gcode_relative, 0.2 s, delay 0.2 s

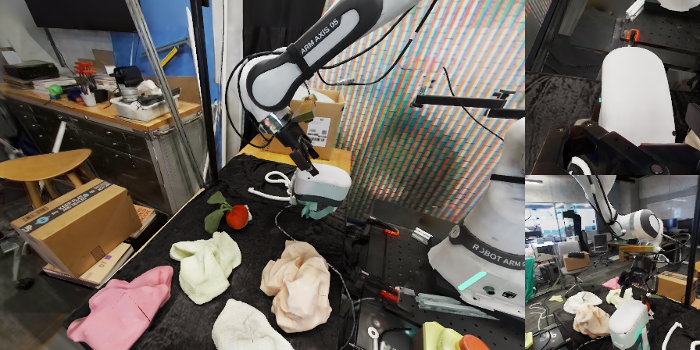R 417 -20 238, -65 -25 -72, -30 95 -6, 87. Camera 298 531 566, 40 -72 -56, -86 -50 3

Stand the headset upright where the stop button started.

G91 G1 X-2.9 Y-1.2 Z-3.3 A-0.2 B0.0 C0.0 S87.3
